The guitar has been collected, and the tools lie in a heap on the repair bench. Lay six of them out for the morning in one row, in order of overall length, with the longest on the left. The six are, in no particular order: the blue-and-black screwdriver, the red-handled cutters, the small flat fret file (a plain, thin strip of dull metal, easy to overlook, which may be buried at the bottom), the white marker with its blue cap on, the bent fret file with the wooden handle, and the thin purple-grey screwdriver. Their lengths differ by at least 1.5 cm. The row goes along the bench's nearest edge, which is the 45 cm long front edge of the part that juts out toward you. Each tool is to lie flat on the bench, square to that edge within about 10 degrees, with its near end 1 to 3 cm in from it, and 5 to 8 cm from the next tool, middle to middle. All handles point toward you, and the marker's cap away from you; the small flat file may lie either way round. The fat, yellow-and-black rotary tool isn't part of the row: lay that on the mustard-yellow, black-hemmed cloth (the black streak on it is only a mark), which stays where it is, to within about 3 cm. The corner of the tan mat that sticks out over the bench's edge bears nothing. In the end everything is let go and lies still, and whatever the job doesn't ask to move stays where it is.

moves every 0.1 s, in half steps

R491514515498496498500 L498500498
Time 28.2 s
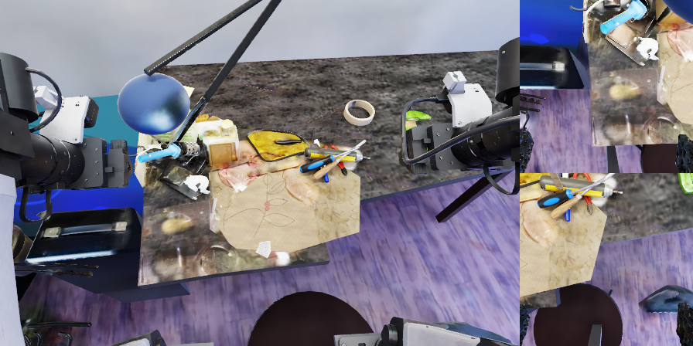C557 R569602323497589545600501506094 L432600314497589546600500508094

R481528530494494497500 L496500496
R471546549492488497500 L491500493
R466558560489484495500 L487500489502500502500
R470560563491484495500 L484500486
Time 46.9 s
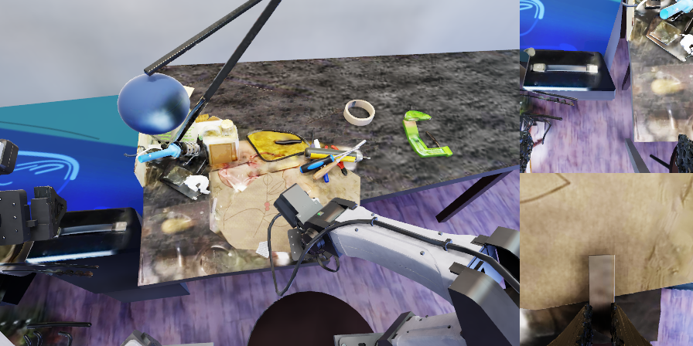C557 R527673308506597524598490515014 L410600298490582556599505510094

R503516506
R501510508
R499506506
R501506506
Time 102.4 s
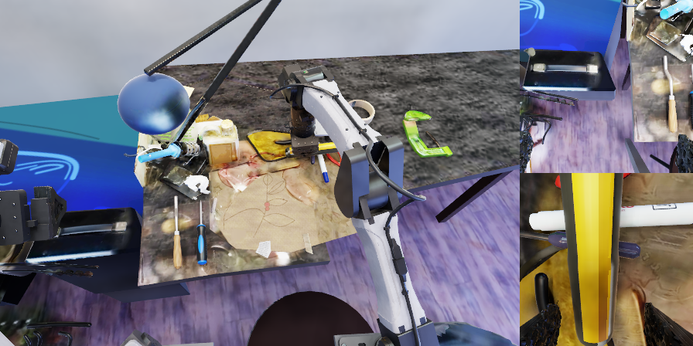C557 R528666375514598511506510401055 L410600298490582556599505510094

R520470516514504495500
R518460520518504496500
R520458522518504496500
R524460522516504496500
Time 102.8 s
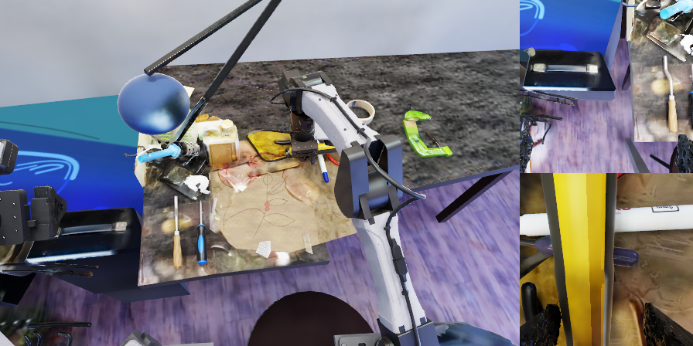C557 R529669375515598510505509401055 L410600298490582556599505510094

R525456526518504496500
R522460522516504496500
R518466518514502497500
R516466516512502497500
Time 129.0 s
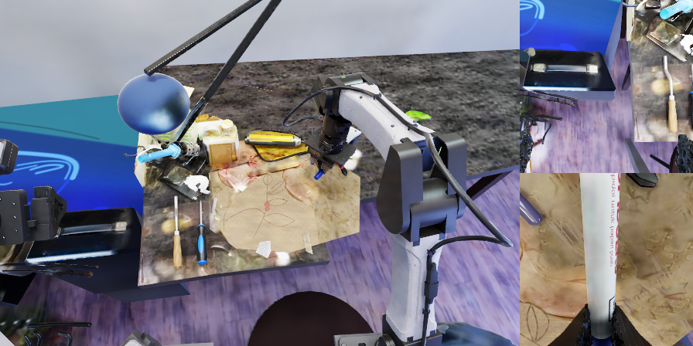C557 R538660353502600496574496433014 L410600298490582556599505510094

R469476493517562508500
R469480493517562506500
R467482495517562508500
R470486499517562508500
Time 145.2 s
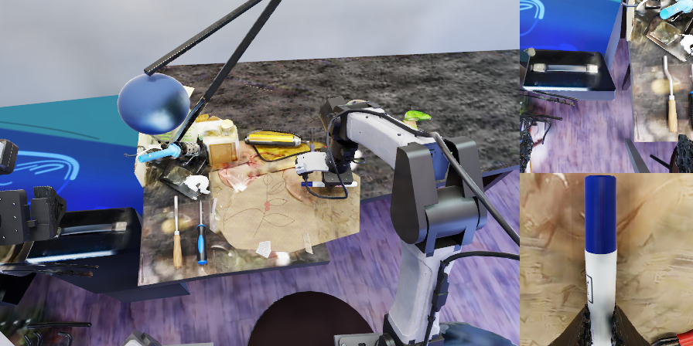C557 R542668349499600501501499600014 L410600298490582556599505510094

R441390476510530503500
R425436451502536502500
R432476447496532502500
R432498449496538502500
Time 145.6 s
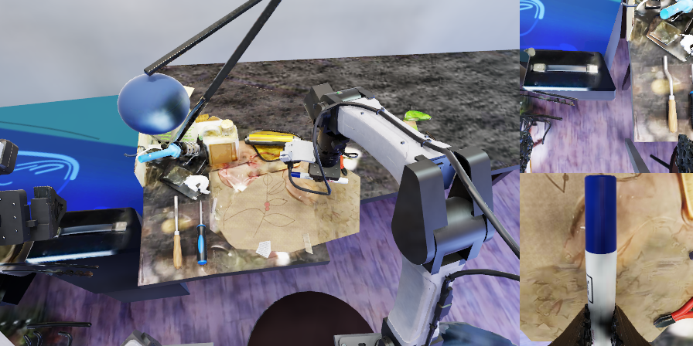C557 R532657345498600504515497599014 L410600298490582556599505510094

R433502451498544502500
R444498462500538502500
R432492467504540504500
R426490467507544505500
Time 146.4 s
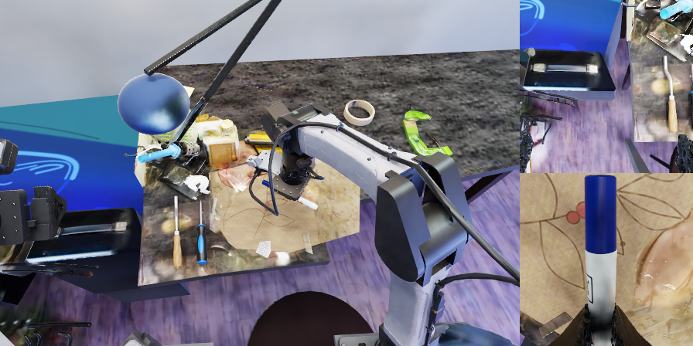C557 R513659334499600501550499587014 L410600298490582556599505510094

R422500480504540504500
R417504478502544504500
R430506485502538502500
R429514473498540500500
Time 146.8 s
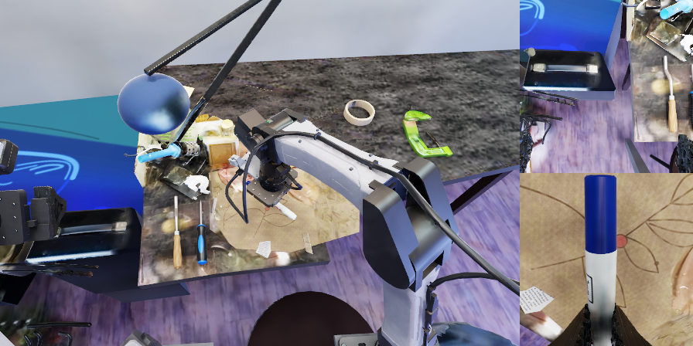C557 R502658330498600503565499576014 L410600298490582556599505510094

R428514465498544498500
R437510472498536500500
R428508469500538500500
R426508469500544500500
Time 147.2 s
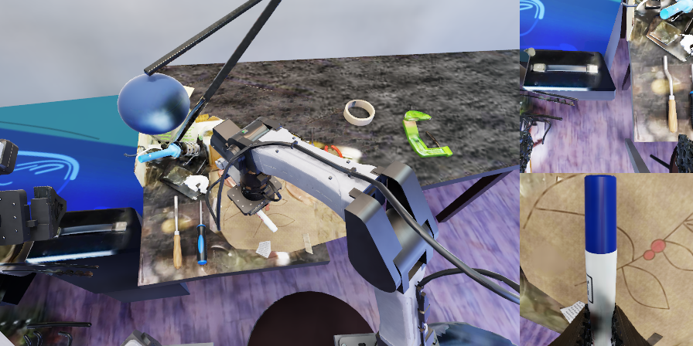C557 R493658325498600502578500563014 L410600298490582556599505510094

R437510476500538500500
R435512470500540500500
R434512469500546500500
R431520471500552502500
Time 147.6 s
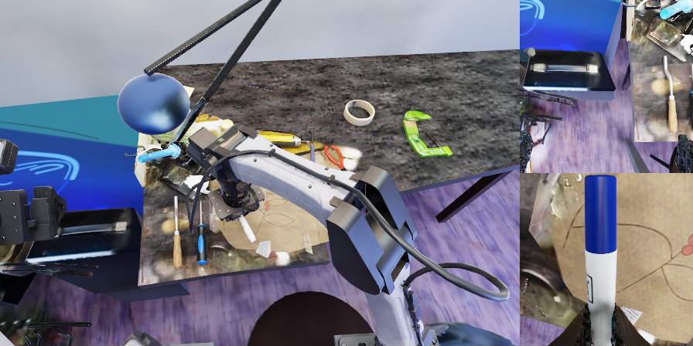C557 R483658321498600503589500546014 L410600298490582556599505510094

R427528473500554504500
R447546477500554502500
R462558486500552500500
R473550493500538502500
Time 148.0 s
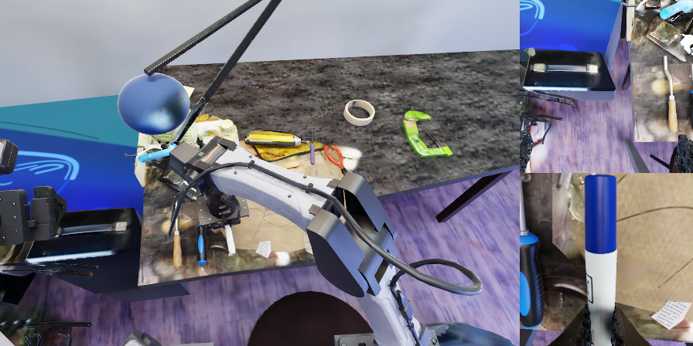C557 R477662317500600502597500523014 L410600298490582556599505510094

R479554494500526500500
R487556491500514500500
R489558491500508500500
R489556493
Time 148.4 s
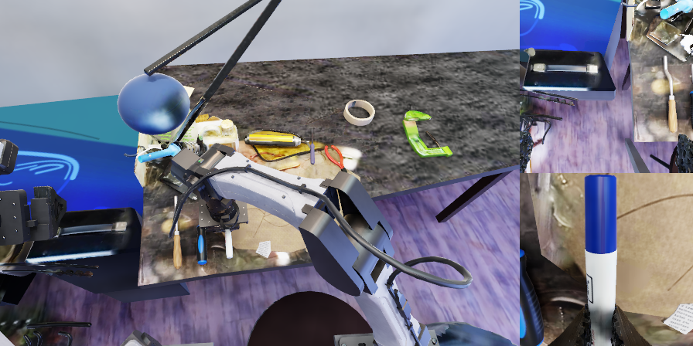C557 R478667316501600501599499513014 L410600298490582556599505510094

R486548497
R486546501
R486540499
R488540501
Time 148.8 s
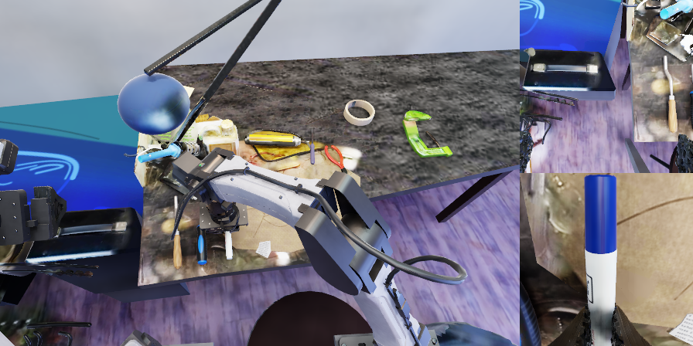C557 R478669317501600501599499512014 L410600298490582556599505510094

R492542503
R494544503
R494540501
R492536499
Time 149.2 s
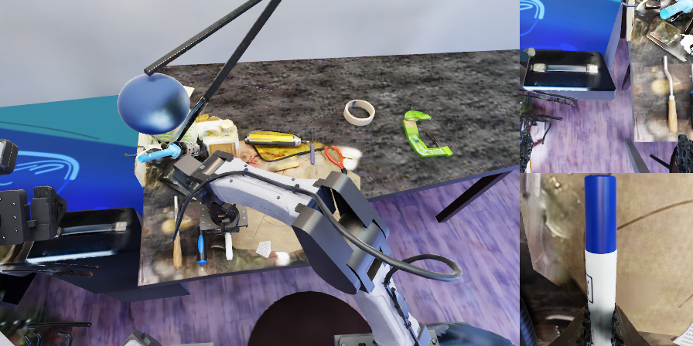C557 R478671317501600501599499512014 L410600298490582556599505510094

R490530499
R492528499
R492528497
R492528497
R492528499
R492528497
R492528499
R492528497
R492528497
R492528497
R492528497
R492528499
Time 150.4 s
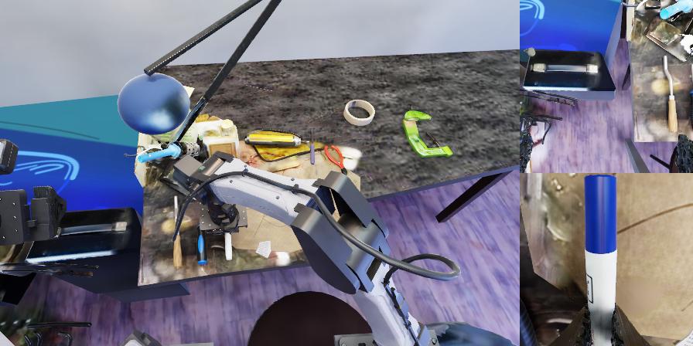C557 R477672317500600502599500512014 L410600298490582556599505510094

R494526499
R496516500
R496508500
R496506500
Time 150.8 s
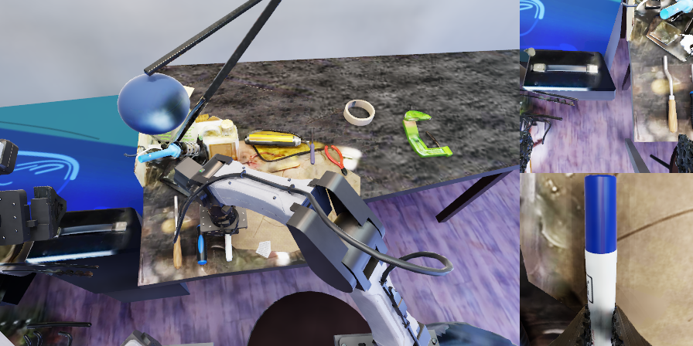C557 R477674317500600502599499512014 L410600298490582556599505510094

R498506498
R498506498
R498506498
R498504498
R498504498
R498504498
R498504498
R493508495500496500500
R491512489500494500500
R491512487500492500500
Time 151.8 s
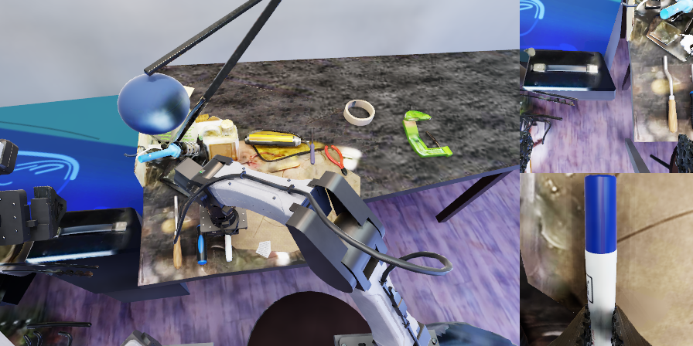C557 R477675317500600502599500513014 L410600298490582556599505510094

R490512485500492500500
R491510489500492500500
R493506493
R494506497500496500514
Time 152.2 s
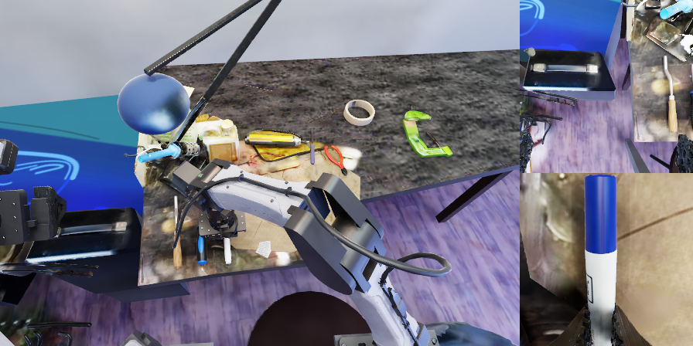C557 R476676316500600502599500514016 L410600298490582556599505510094

R495506494500496500513
R495506494500496498509
R495506494
R495504494
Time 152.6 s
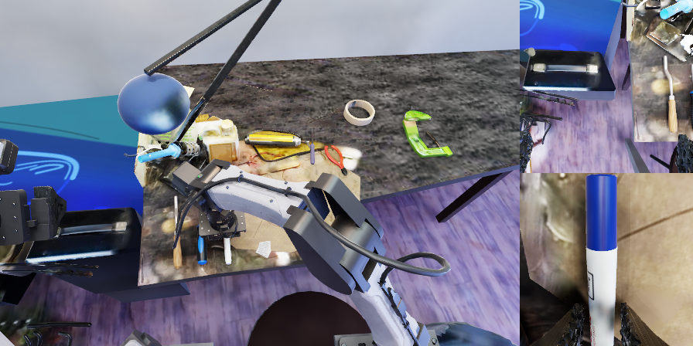C557 R476676316500600502599499514026 L410600298490582556599505510094

R495504494
R492458499502496504500
R486414501505496508500
R502370518507498509508
R518334534509500511508
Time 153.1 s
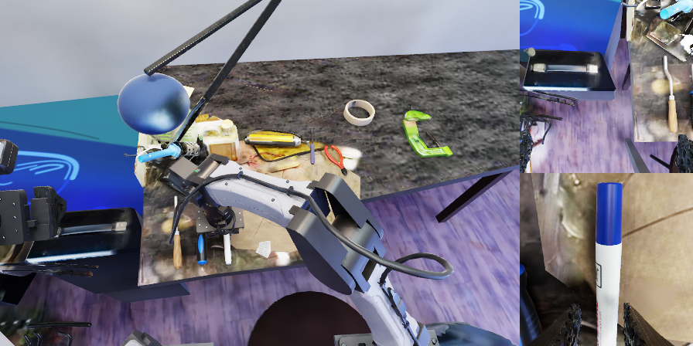C557 R475670317499600502599500515031 L410600298490582556599505510094

R523358526509500509505
R546398536507502505500
R565442542504502500500
R576464553504502498500
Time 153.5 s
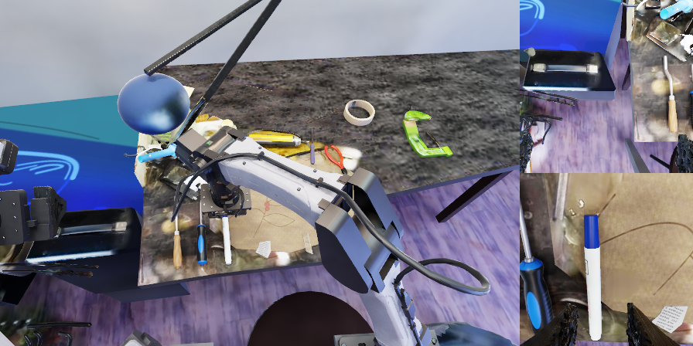C557 R480659324496600505599503512033 L410600298490582556599505510094

R565466546506502497500
R565468544508500497500
R565468546508500499500
R574468555510500499500
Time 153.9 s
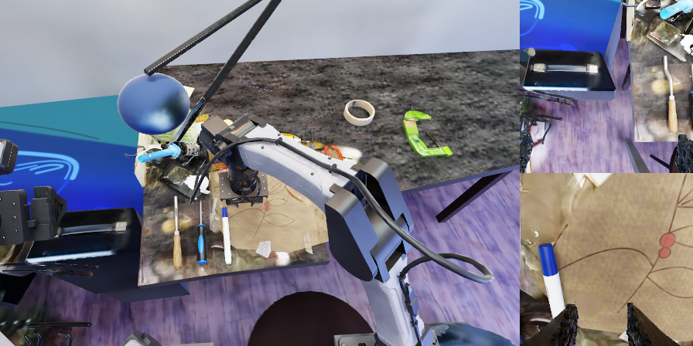C557 R489660331498600504600502509033 L410600298490582556599505510094

R561466550512500499500
R556466557512500499500
R552468561514498501500
R556472573514498501500
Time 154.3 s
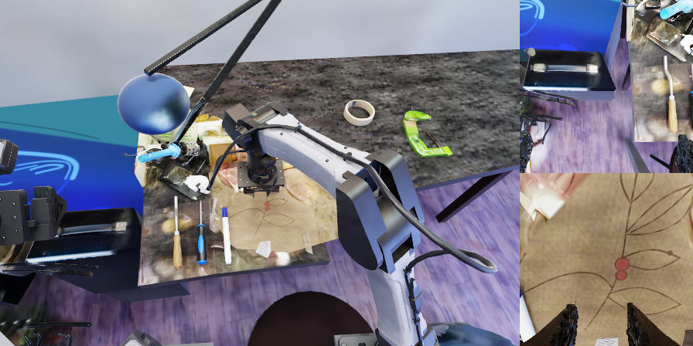C557 R499660338499600504600501507033 L410600298490582556599505510094

R545472564514500501500
R545474570512500501500
R547482570510498499500
R558488576508500497500
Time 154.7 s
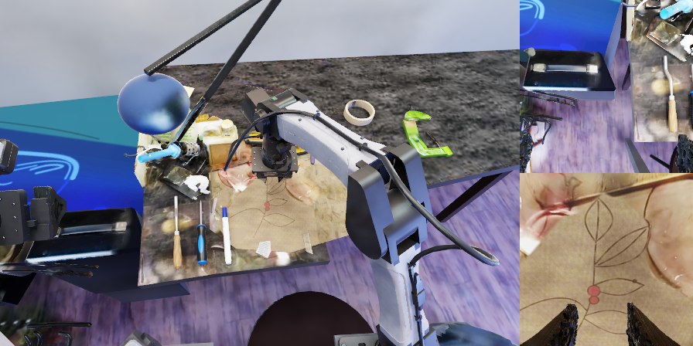C557 R506658348497600508600502505033 L410600298490582556599505510094

R552496555506500495500
R555496551503500494500
R557490550501498494500
R558488554503500494500
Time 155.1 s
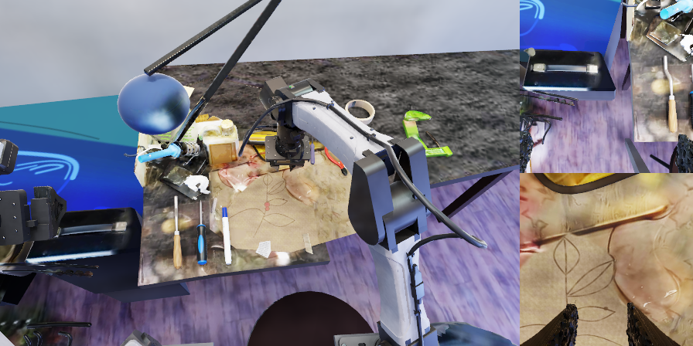C557 R513659356498600509600502503033 L410600298490582556599505510094

R568490559502502496500
R574492559500504498500
R568492557500502498500
R562492552500502500500
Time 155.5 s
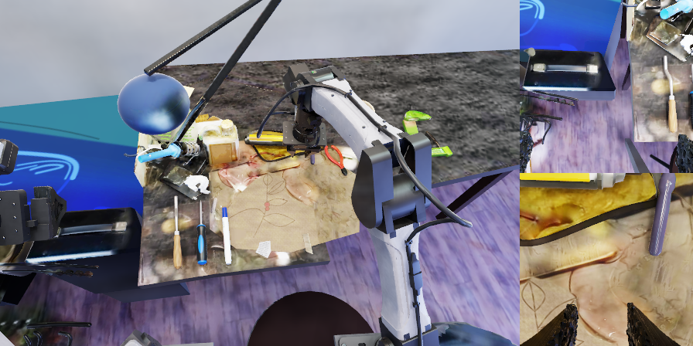C557 R524659367498599511600502498033 L410600298490582556599505510094

R552492541500502500500
R546490538500502500500
R543492532498504500500
R541496530498504500500
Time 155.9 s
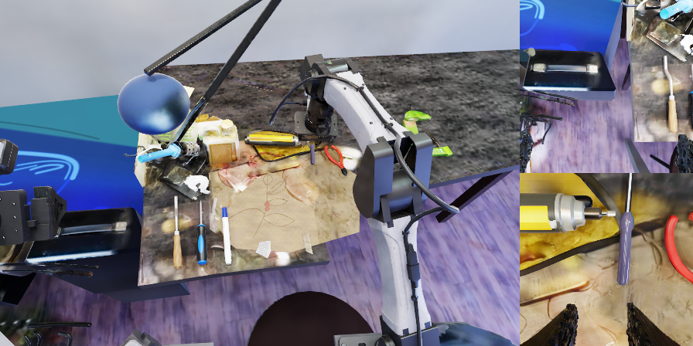C557 R532658374498599512600502495033 L410600298490582556599505510094

R532506521
R524516518498502500500
R513522507496500500500
R506522503
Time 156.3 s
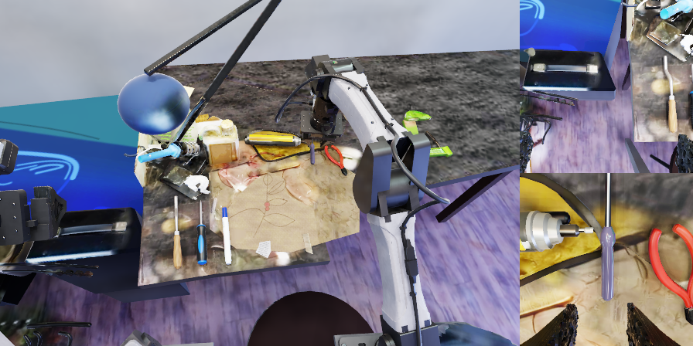C557 R535661376499599511600502493033 L410600298490582556599505510094

R504520502496500500500
R504522502
R504524502
R504524502496500500500
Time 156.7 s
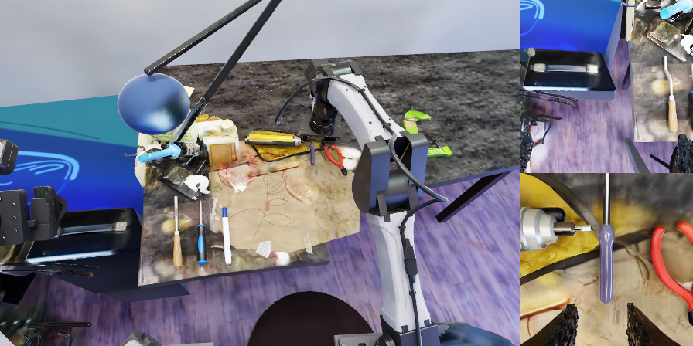C557 R535664376499600509600501493033 L410600298490582556599505510094

R504524502
R504522502498500500500
R504514504
R504510504
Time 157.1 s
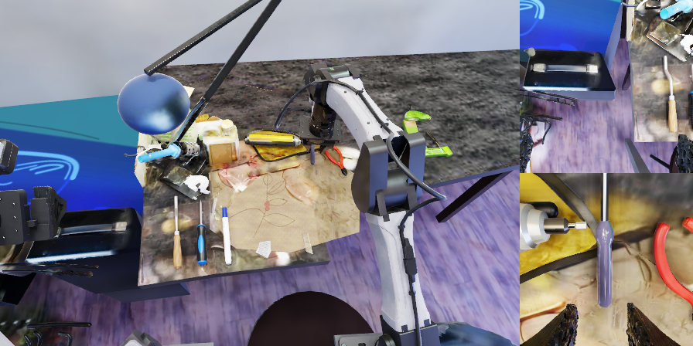C557 R535666375500600507600501492033 L410600298490582556599505510094

R503506508
R503506506
R503506506
R503506506
R503506506
R503506506
R503506506
R503506506
R505506506
R503506506
R503506506
R502506504
R504504504
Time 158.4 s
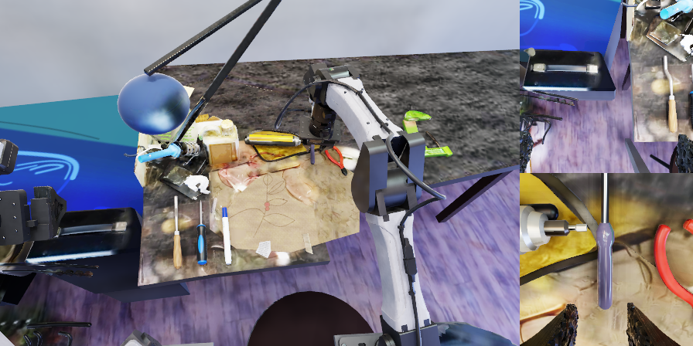C557 R535667375500600507600501492034 L410600298490582556599505510094

R504504504
R502504504
R504504504
R504504504
R504504504
R504502504
R504504504
R504502504
R504504504
R504502504
R504498504502500502500
R505492506506500501500
R505490506506500501500
R505480510510500503500
R504468516514500503500
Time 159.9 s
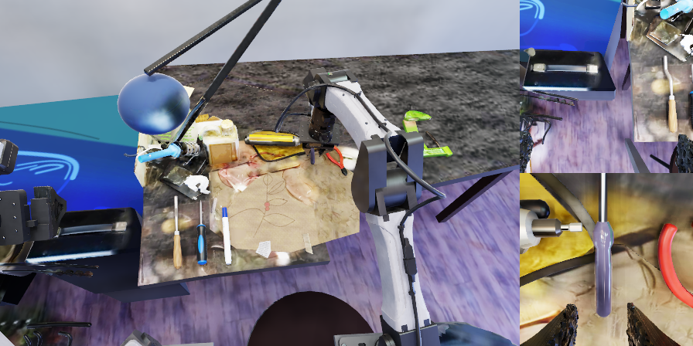C557 R535670374500600505600500492034 L410600298490582556599505510094

R504470516514500503500
R502466518515500505500
R502462518515500505500
R502462516514500503500
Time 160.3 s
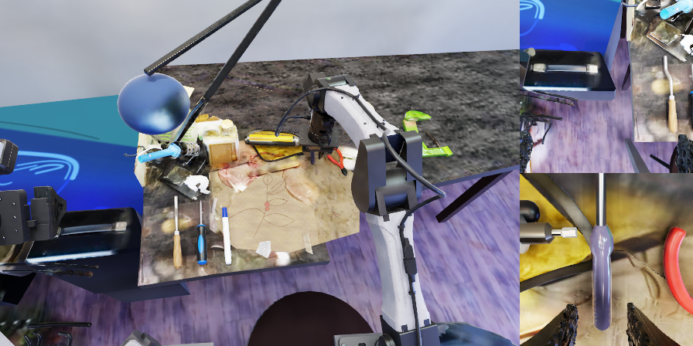C557 R536673375500600506600501492034 L410600298490582556599505510094

R501466514512500503500
R501468514510498503500
R501468514510498503500
R501474512508500503500
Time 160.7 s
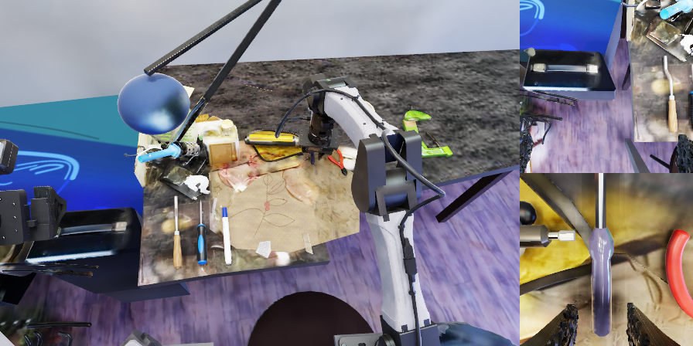C557 R536674375500600506600501492034 L410600298490582556599505510094

R503480512508500501500
R503484510506500501500
R503486508506500501500
R503492508
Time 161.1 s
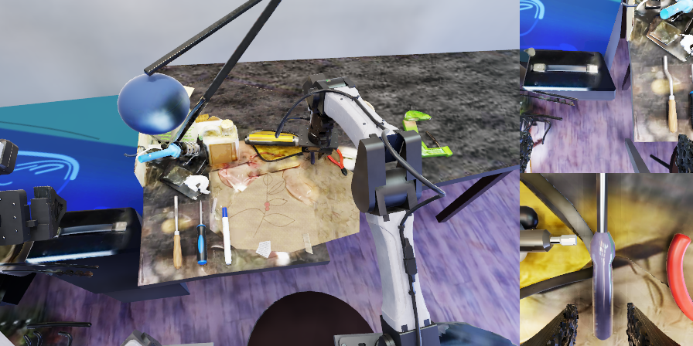C557 R535675375500600506600501493034 L410600298490582556599505510094

R505496506
R503498508504500502500
R503498508
R503500510502500502500
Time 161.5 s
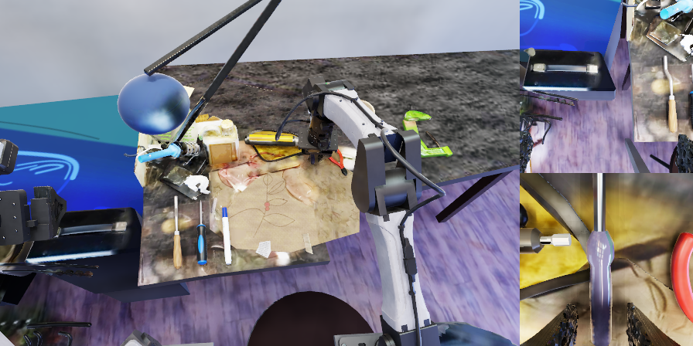C557 R536676374500600506600501492034 L410600298490582556599505510094

R500500500500500500500
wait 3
R500500502500500500495
R500500502500500500495
R500500502500500500490
R500500502500500500490
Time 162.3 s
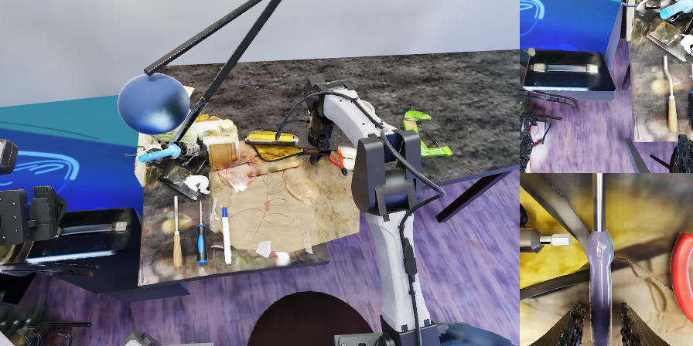C557 R536676374500600506600501492024 L410600298490582556599505510094

R500500502500500500490
R500500502500500500490
R500500502500500500491
R500500502500500500493
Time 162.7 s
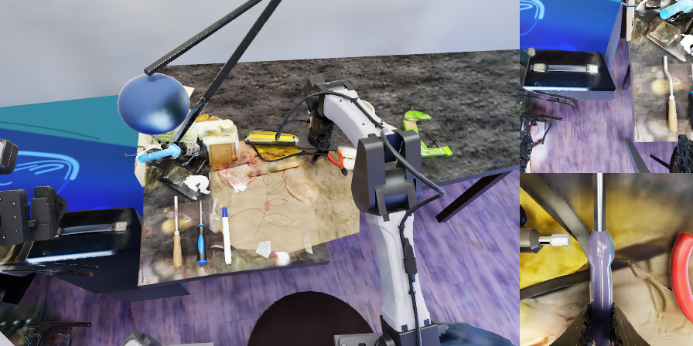C557 R536676375500600506600500492013 L410600298490582556599505510094

R500500502502500500494
R500500502500500500495
R500500502500500500495
R500500502500500500505
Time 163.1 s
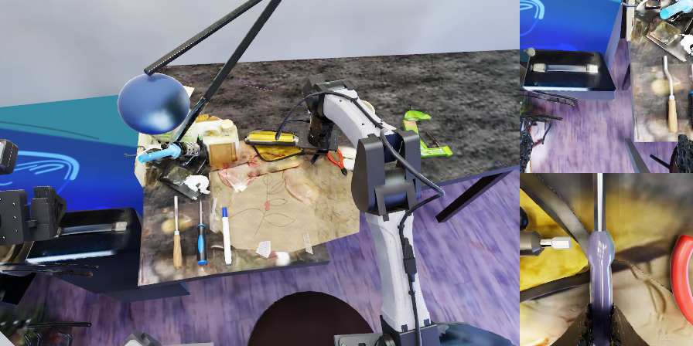C557 R536676375500600506600500492012 L410600298490582556599505510094

hold
hold
hold
R498456504506500501500
R499414508512500503500
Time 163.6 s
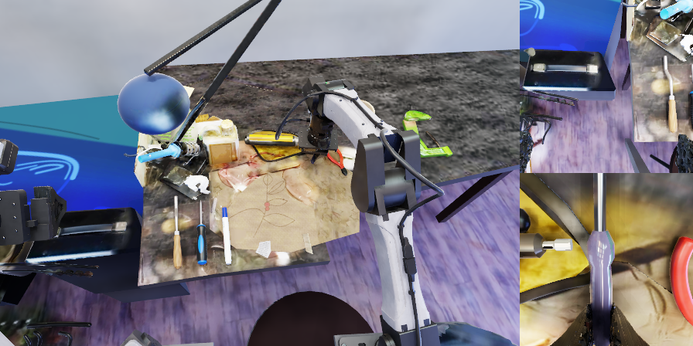C557 R536676375500600507600501492012 L410600298490582556599505510094

R489370495515500505500
R482334480517500504500
R484350478515500505500
R474374458514500503500
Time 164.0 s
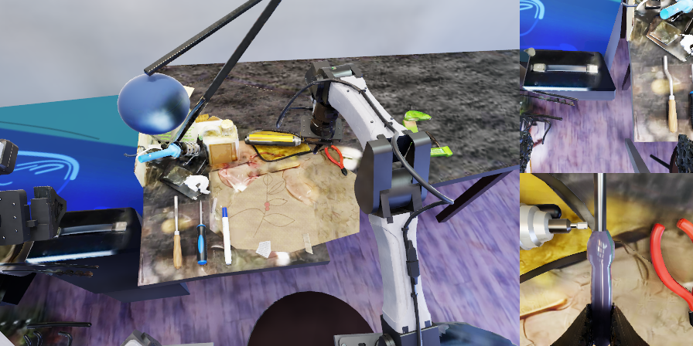C557 R535663375499599511600502492012 L410600298490582556599505510094

R457414436510498501500
R445446411506496499500
R449456437510498501500
R453458451514500503500
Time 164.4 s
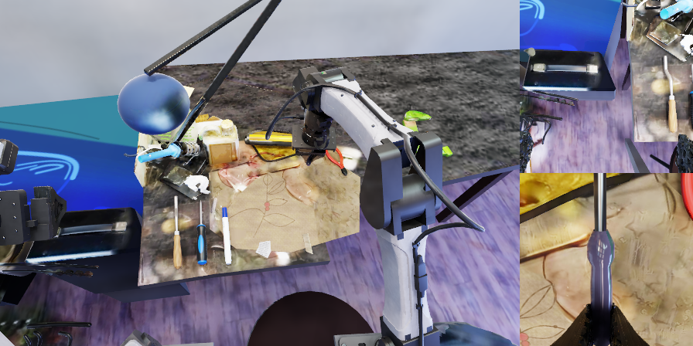C557 R528659361500600506600501496012 L410600298490582556599505510094

R457458454518502502500
R456462440516500502500
R463458456516500502500
R460456458518500502500
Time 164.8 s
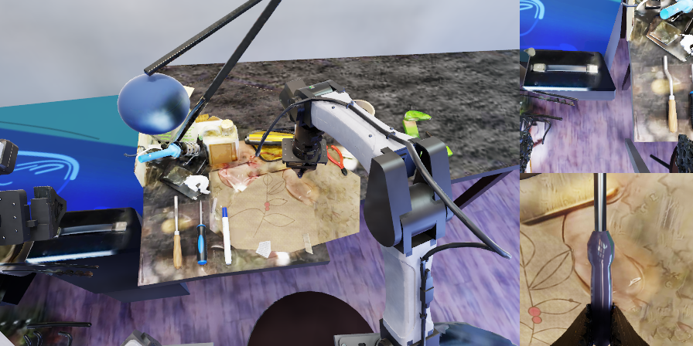C557 R522659352499600506600501498012 L410600298490582556599505510094

R461460452516500502500
R457464436514500503500
R465462451514500503500
R465462453516500502500
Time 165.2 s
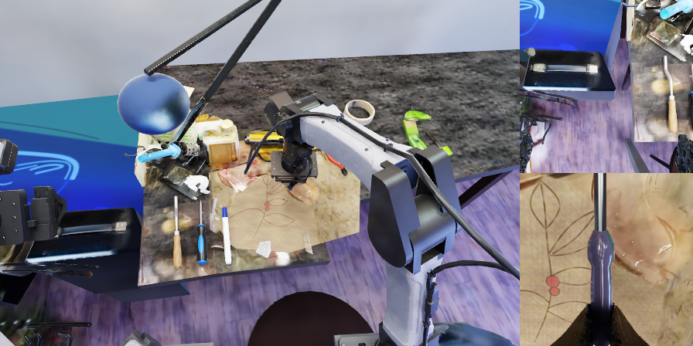C557 R515659342499600506600501501012 L410600298490582556599505510094

R465466449516502502500
R461468432514502503500
R466466447514500503500
R467466451514502503500
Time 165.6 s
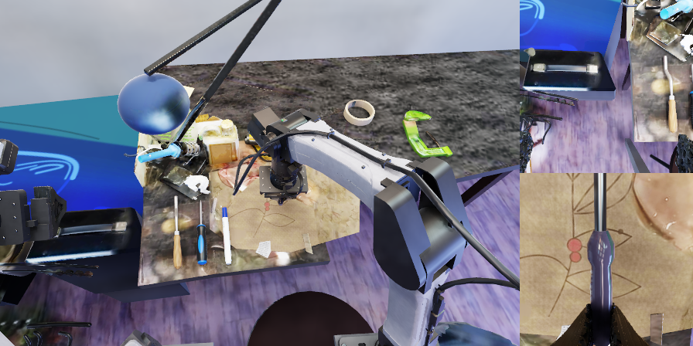C557 R508658332498600506600501504012 L410600298490582556599505510094

R467468449514502503500
R465472433512502503500
R456472424512498503500
R456470426513498505500
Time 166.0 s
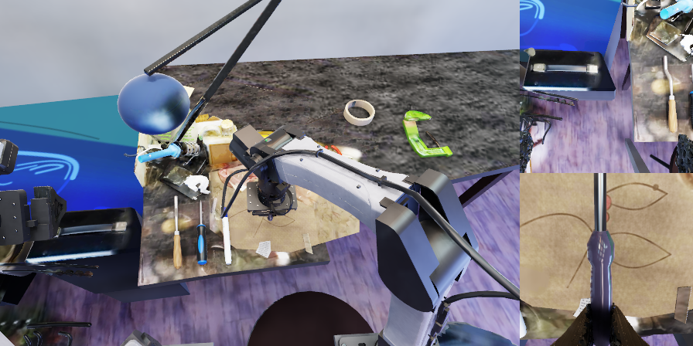C557 R502658321499600506600501507012 L410600298490582556599505510094

R468470445513502505500
R473478449513502505500
R470484447513502505500
R474508446510500501500
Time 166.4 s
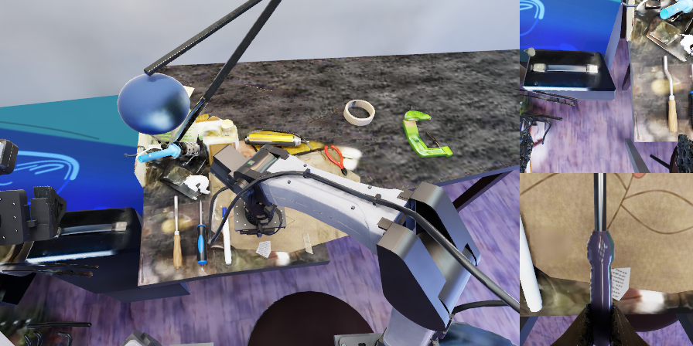C557 R496659311499600505600501510012 L410600298490582556599505510094

R477526454508498499500
R490518477508500499500
R495526490508500499500
R500536496508498497500
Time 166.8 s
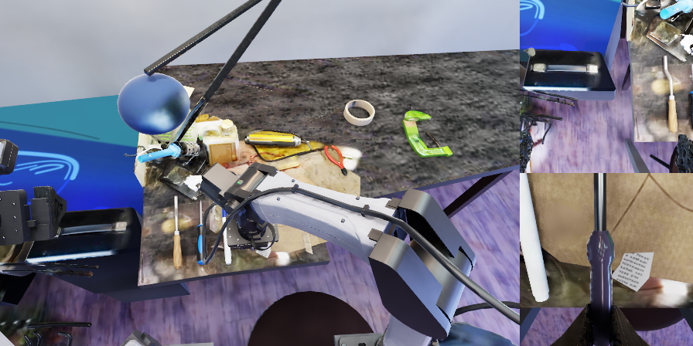C557 R493663307498600505599501512012 L410600298490582556599505510094

R503542494506496495500
R503542494506496495500
R502534498508494499500
R502524500508496499500
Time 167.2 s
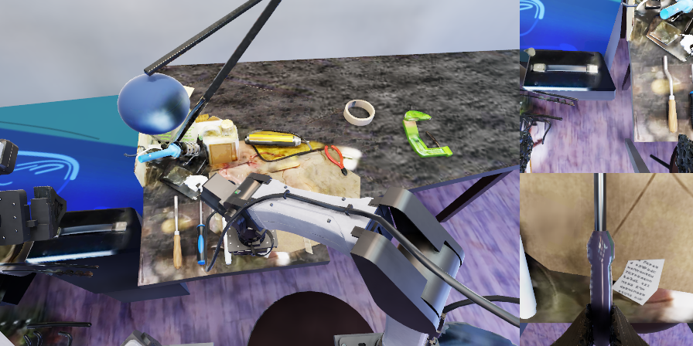C557 R493670305500600504599500513012 L410600298490582556599505510094

R502522500508496499500
R502520502506498499500
R506520499
R508516499
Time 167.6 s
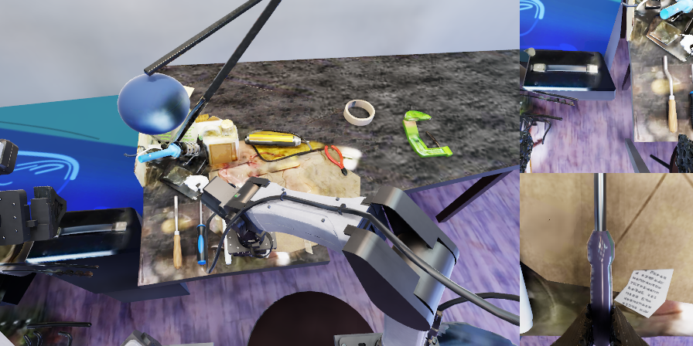C557 R492672306499600505599500513012 L410600298490582556599505510094

R508516497
R508518499504498500500
R508518499
R508514497
